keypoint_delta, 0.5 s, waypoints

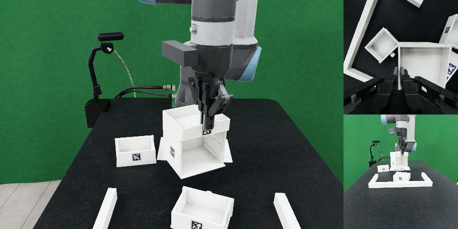R 71 253 516, 0 100 0, -42 0 91, 5. Camera 444, 0 42 91, 100 0 0

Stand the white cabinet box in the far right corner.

R428504431507499515491499484
